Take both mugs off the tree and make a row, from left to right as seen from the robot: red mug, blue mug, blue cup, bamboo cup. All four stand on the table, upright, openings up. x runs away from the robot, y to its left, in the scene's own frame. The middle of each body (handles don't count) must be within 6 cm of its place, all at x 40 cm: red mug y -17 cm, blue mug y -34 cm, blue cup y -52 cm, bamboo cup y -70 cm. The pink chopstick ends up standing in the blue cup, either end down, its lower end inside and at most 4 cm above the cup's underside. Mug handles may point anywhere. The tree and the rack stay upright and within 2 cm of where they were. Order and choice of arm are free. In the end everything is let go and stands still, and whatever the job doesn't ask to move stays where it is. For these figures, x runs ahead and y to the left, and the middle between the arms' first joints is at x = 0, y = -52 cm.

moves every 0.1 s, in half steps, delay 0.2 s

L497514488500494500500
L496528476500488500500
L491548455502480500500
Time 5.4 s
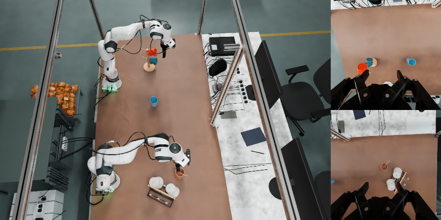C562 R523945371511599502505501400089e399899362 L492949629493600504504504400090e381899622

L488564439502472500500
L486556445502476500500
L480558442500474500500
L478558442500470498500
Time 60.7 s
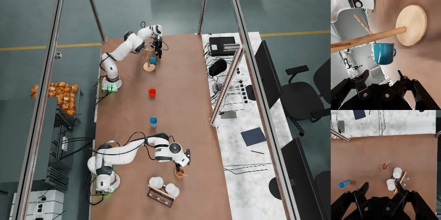C562 R523945371511599502505501400089e399899362 L477999681502535406533588534090e422943663

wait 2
L491506491504500498500
L479514480508500499500
L468522470512500497500
L465524463514500495500
L470518468512500495500
L472516474508500495500
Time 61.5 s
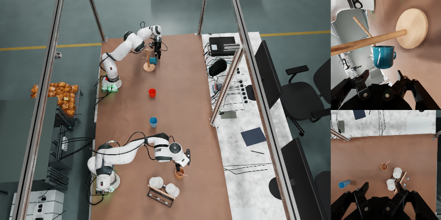C562 R523945371511599502505501400089e399899362 L474999678501538408532587536090e422941660

L473516482506500494500
L473518488506500494500
L476518492506502496500
L480516495506502496500
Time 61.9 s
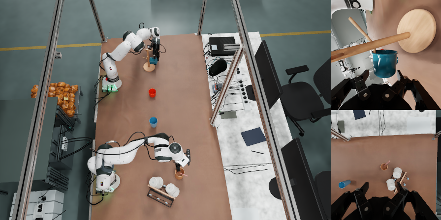C562 R523945371511599502505501400089e399899362 L470999674502540408533587538090e421936657

L484514497506502496500
L484516497506502494500
L484516497506502494500
L488512501506502494500
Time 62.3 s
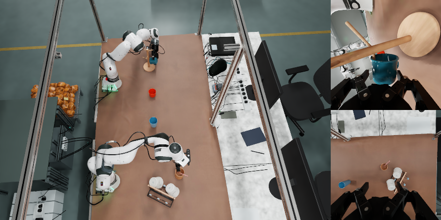C562 R523945371511599502505501400089e399899362 L467999672502540408532587538090e421935656

L492508503506502496500
L496504506506502496500
L497504508506502496500
L499504508506502494500
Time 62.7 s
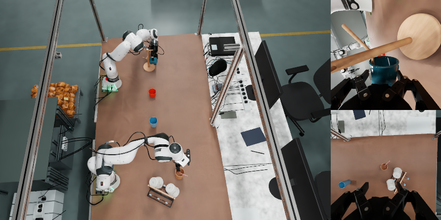C562 R523945371511599502505501400089e399899362 L466999671502540408533587538090e421934655

L499504508506502494500
L499504508506502496500
L497504508506500496500
L497504508506500496500
L499504508506502496500
L499504508506502496500
L499504508506502496500
L499504508506502496500
L499504510506502496500
L499504510506502496460
L499504510506502496460
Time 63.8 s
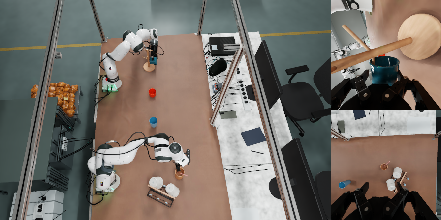C562 R523945371511599502505501400089e399899362 L466999671502540408533587538089e421934655

L499504510506502496460
L499504508506502496460
L500504506504502496460
L500504506502500496460
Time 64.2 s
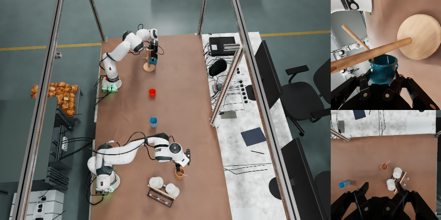C562 R523945371511599502505501400089e399899362 L466999671502541409533586539073e421934655

L500502504502500498460
L500502504
L500502504
L500502504
L500502504
L508494503
L518486503
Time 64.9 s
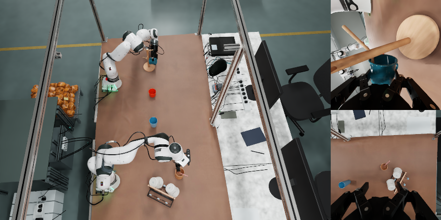C562 R523945371511599502505502400089e399899362 L466999672502542409534585540073e421934654

L532476500
L546468501
L560464500
L568462501
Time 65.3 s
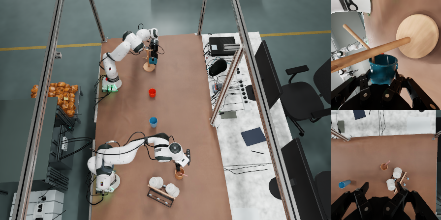C562 R523945371511599502505502400089e399899362 L467999672501543410535585540073e421934653

L564468499
L558470498494496502490
L552474498492496501490
L548478497492496501490
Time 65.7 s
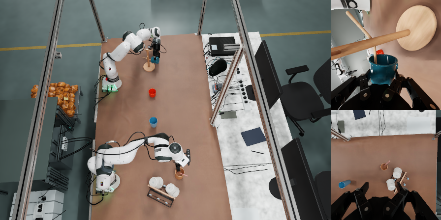C562 R523945371511599502505502400089e399899362 L474999672501545411535583542073e421933652

L546480499492498501490
L538484499492498501490
L538486501492498501490
L538486501492496501490
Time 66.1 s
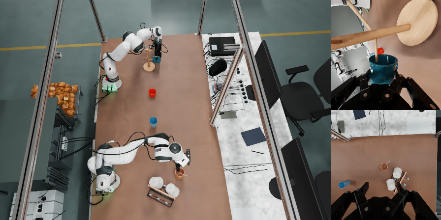C562 R523945371511599502505502400089e399899362 L477999672501545411536583543073e421933652

L540486501492496503490
L538488501492496503490
L532490500492498503490
L528492500492498501490
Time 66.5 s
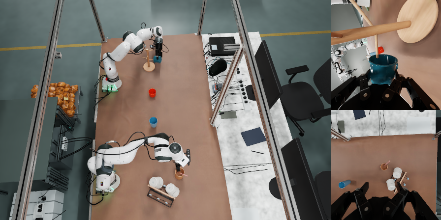C562 R523945371511599502505502400089e399899362 L479999671502545411536583543073e422933652

L524494502490498501490
L524496502490498501490
L524496502490498501490
L524496502492498501490
L524494502492498501490
L524494502492498501490
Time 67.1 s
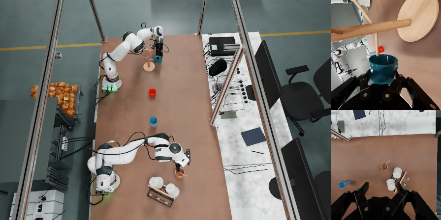C562 R523945371511599502505502400089e399899362 L480999671502545411536583543073e422934652

L522494502492498501490
L522494502492498501490
L522494502492498501490
L522494502492498501490
L522494502492498501490
L520496503492498501490
L516498507494498502490
L510500507
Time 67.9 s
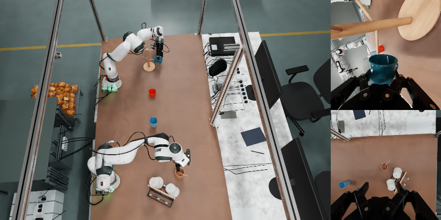C562 R523945371511599502505502400089e399899362 L482999671502543410535584541073e422935653

L506498504
L504496502
L504494500
L504494500
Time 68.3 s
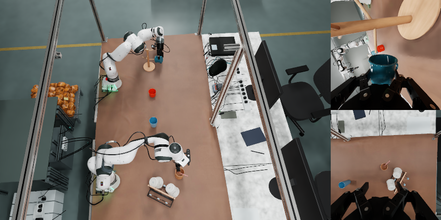C562 R523945371511599502505502400089e399899362 L482999671502542409534585540073e423937654

L504494500
L504494500
L502496500
hold
hold
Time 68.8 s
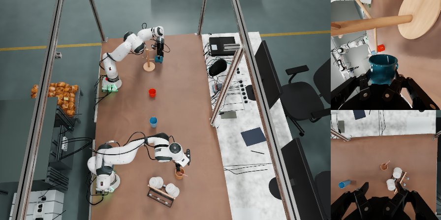C562 R523945371511599502505502400089e399899362 L483999672502542409534585540073e423937654

hold
L515498493506500498490
L529496488512500497490
L550494475525502494490
L567492465535502492490
L578490449543504489490
L576488441549506489490
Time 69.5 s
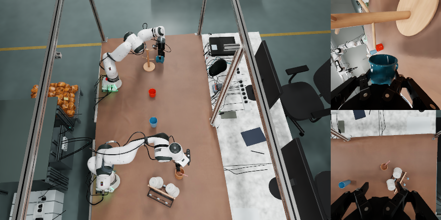C562 R523945371511599502505502400089e399899362 L489999670503548412537581545073e423935651

L545490453539506491490
L532494450539510491490
L523500454543514489490
L508504469535510492490
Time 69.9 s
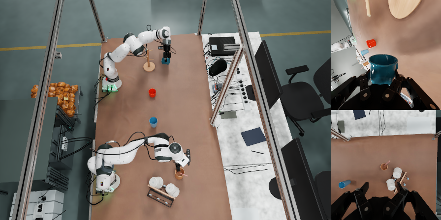C562 R523945371511599502505502400089e399899362 L503999661503564423543569559073e423930640

L509504459537516491490
L511504453541520489490
L514506445547526485490
L515504435549530483490
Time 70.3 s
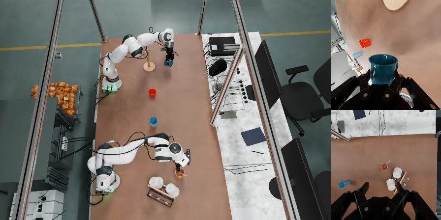C562 R523945371511599502505502400089e399899362 L510999655503575434550556566073e422925631

L507504430547536481490
L501504432545538481490
L492506437543540481490
L488508441543542483490
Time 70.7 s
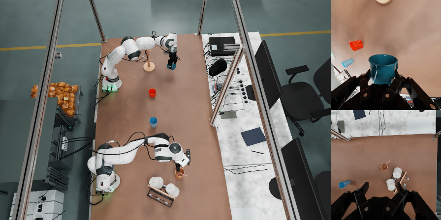C562 R523945371511599502505502400089e399899362 L517999642501589455565534568073e418920620

L482508443541544483490
L480508442541546483490e443458458
L478508442539548483490
L476508440537550483490
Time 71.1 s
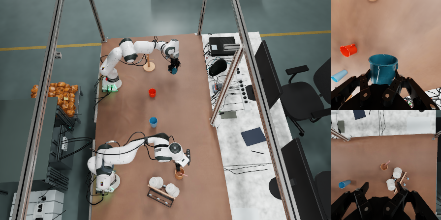C562 R523945371511599502505502400089e399899362 L519999631501596473578516560073e414917611

L474508436537552483490
L473508434537552483490
L469508432535554482490
L467508433535554482490
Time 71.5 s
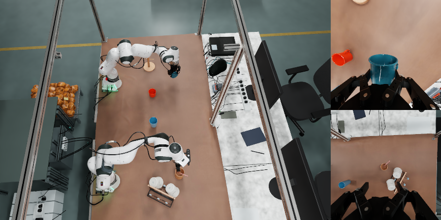C562 R523945371511599502505502400089e399899362 L519999622503599488588503547073e409915605

L463508435535554482490
L462506437535552484490
L458506437535552484490
L458506437535550484490
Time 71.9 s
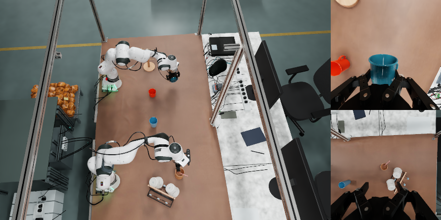C562 R523945371511599502505502400089e399899362 L517999610509599504597490524073e404913599

L456506437535550482490
L455508435535550482490
L451510432535548484490
L449510430535548484490
